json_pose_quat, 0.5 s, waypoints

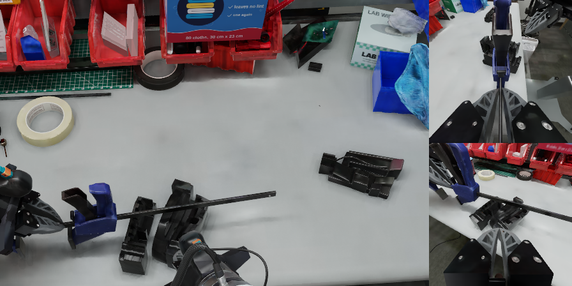R 476 11 98, 69 32 -64, 42 -91 0, 0. L 538 211 93, 8 -65 -75, -99 -13 0, 5. Camera 90 -16 901, 60 -3 -80, -6 -100 0
{"right": {"position": [0.476, 0.011, 0.098], "rotation": [0.090, -0.885, -0.196, -0.412], "gripper": 0.000}, "left": {"position": [0.538, 0.211, 0.093], "rotation": [0.232, 0.702, -0.619, 0.264], "gripper": 0.005}}

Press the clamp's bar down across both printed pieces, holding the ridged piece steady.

{"right": {"position": [0.501, 0.022, 0.066], "rotation": [0.091, -0.885, -0.195, -0.412]}, "left": {"position": [0.540, 0.205, 0.079], "rotation": [0.232, 0.702, -0.619, 0.265], "gripper": 0.000}}
